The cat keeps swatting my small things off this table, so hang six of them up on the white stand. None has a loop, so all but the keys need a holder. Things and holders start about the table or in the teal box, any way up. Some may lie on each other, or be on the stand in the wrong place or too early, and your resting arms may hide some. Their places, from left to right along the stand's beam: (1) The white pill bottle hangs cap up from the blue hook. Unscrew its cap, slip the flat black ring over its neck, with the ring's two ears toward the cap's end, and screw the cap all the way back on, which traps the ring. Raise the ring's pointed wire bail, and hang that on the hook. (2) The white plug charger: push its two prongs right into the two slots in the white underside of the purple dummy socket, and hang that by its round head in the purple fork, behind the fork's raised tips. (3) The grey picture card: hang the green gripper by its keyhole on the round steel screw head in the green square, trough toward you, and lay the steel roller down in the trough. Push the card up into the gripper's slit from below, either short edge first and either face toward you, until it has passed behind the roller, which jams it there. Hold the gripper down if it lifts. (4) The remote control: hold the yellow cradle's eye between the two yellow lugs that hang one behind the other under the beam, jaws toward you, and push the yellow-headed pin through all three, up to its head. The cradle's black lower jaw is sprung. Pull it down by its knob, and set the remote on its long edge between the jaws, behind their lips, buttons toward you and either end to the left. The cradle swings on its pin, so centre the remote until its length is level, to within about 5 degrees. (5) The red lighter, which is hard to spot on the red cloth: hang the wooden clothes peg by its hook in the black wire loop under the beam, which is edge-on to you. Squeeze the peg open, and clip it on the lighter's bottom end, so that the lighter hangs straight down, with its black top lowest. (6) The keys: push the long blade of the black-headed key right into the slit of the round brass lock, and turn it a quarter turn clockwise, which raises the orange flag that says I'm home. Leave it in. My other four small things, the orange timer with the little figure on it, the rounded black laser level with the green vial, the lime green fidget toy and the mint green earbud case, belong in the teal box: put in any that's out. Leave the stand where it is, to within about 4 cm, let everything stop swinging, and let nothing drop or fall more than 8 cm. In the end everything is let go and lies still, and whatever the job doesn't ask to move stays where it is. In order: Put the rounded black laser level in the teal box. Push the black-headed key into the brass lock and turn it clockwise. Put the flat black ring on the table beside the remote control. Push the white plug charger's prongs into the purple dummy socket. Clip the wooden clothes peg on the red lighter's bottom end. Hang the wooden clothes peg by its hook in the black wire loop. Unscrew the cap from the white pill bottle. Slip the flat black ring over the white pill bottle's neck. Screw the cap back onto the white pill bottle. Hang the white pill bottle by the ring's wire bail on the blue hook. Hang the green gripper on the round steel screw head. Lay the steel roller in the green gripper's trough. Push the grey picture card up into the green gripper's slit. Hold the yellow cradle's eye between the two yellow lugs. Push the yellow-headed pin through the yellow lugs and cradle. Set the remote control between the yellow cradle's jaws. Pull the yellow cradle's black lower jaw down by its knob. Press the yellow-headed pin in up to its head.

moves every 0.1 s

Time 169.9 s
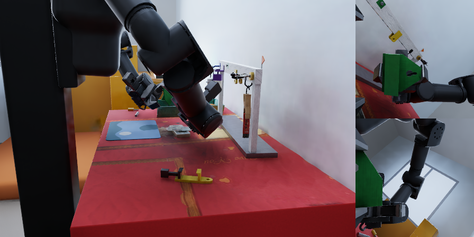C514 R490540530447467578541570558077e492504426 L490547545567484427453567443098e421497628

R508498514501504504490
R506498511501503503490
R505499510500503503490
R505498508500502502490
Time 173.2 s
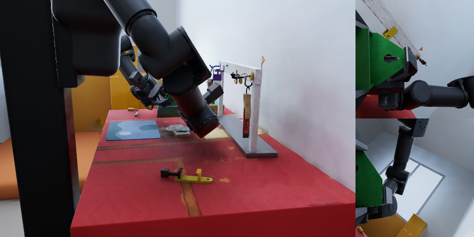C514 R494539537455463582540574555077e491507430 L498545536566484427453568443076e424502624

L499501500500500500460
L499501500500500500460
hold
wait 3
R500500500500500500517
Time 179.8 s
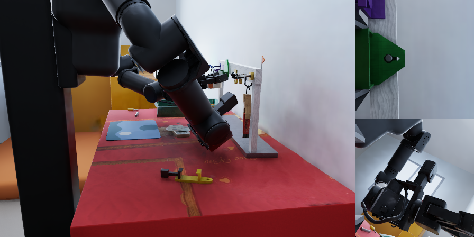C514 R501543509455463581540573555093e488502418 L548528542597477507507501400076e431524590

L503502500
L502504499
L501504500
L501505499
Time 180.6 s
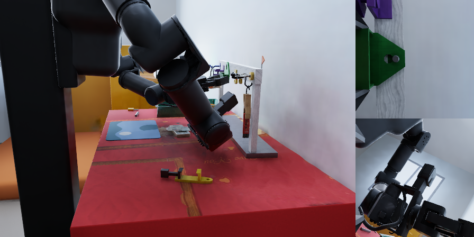C514 R501543509455463581540573555093e488502418 L549531543597477507508500400076e432524589

L500501499
L500502499
L500502499
L500501499
L500501499
L499501498
L499501498
L500501499
hold
L500501498
L499501498
L500501499
L500501499500501500514
L500501499500501500512
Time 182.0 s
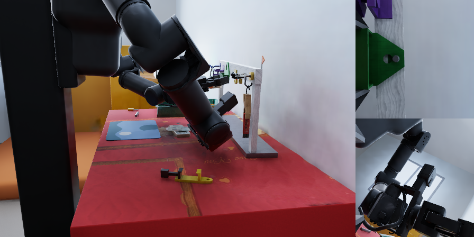C514 R501543509455463581540573555093e488502418 L549531543597477507507500400081e433524589

L499501499500501500510
L499502499
L499503499
L499503499
L499503499
R500503503492503501500 L486506498
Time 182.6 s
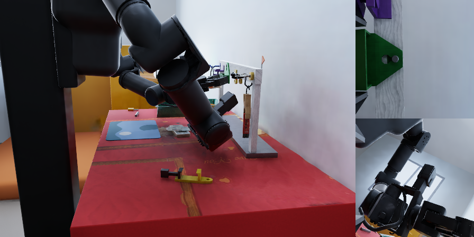C514 R501544510456465583540575553093e488501417 L548530543597476507507500400087e432524590

R499507507485506501500 L473508497
R499505506485506501500 L466513502500501503500
R499502506487505501500 L466514508500501505500
R500501504489504501500 L471513508500500505500
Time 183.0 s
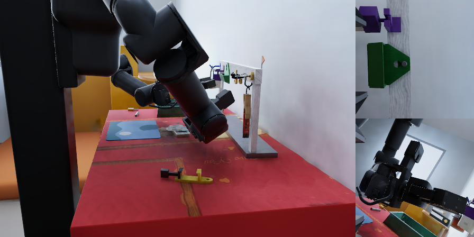C514 R501547512464484592542585531093e486496410 L536534545598479507507501400087e424522594

R500501504490504501500 L472513511499501506500
R500502505490504501500 L471514515500501507500
R499502505489504501500 L469515517500501507500
R499500503494502500500 L481509510500501504500
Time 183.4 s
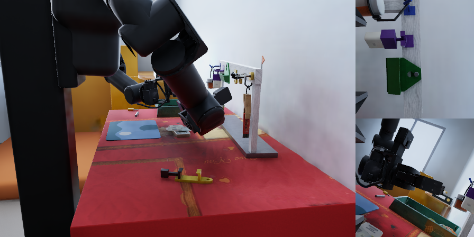C514 R501549514470498595542589515093e485492406 L526539550599487506506501400087e415517601

R500499503494502500500 L481509511500501504500
R500503505490504501500 L475511516500500506500
R500501505489504501500 L469515518500500508500e476483516
R500499504494502500500 L480509510499501505500e484489508
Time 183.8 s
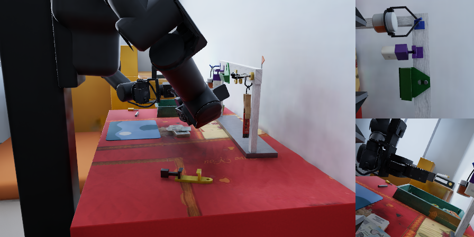C514 R500551515474511596541591501093e485489403 L517543556600494505505501400087e409512607

R501498504494502500496 L480510511500501505500
R501503505490504501500 L475511515500501506500
R501501505490504500500e495497495 L469514518500501507500
R500499504494502500500e495499497 L480509511500501504500
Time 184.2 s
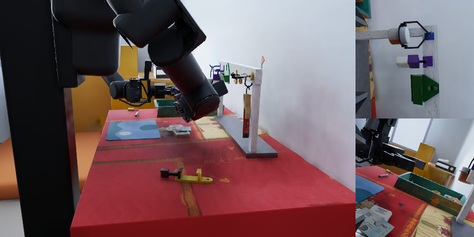C514 R501552517479523595541590487090e484488402 L508546562600501504504501400087e405506612

R499500504494503501500 L481510511500500505500
R499503504490504501500 L475512515500500506500
R499502505489504501500 L469514517500501507500
R500499504494502500500 L480510511500501505500
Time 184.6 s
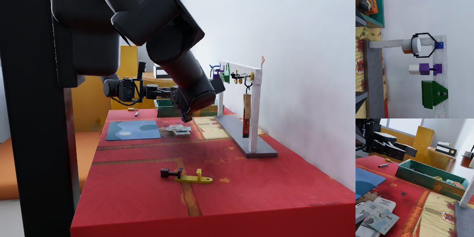C514 R500554518483536592538588472090e483487401 L499550567600508504504501400087e402500617

R500499504495502500500 L480510511500501505500
R501503504490504501500 L474512516500501506500
R500502506489504501500 L469516519500501508500
R501498505495502500500 L480510511500500505500
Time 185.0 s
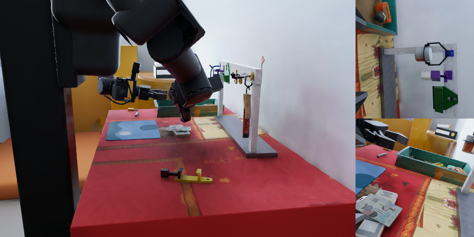C514 R500556519487548587535584459090e484487401 L490554573599515503503501400087e400495622

R500498505494502500500 L480510511500500505500
R501502505490504500500 L473512515500501507500
R499500507490504501500 L467516518501501508500
R500499505494502500500 L479511510500501505500e493490503
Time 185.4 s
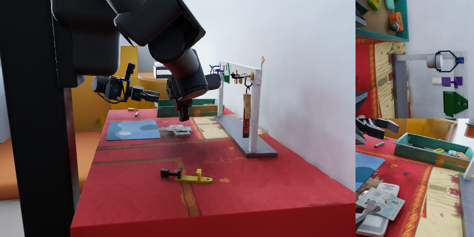C514 R499558520491559580532578446090e484487402 L481558579597522502502501400087e399490625

R501499506494502500495 L479511511500501505500
R501502505490504500495 L474512517500500506500
R500501508490504501500 L468515519500501508500
R500499506495502501500 L479510510500501505500
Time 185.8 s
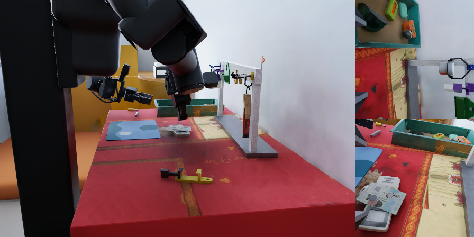C514 R499559521494569572528570435085e486489404 L472562585596529502502500400087e398486626

R500499506495502500500 L479510510501501505500
R501502504490504500500 L473512514500501507500
R498501507489504501500 L467515518500501508500
R499499506494502501500e500510508 L478510510500501505500
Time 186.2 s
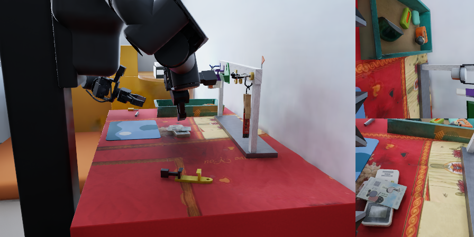C514 R500561522497578563524561425085e488491407 L464566590594535501501500400087e398483628

R499500506495502500500e499511509 L478510510500501505500
R499504504490504501500 L473511515500501507500
R497503507489504502500 L467515518500501508500
R498500507495502501500 L479509510500501505500
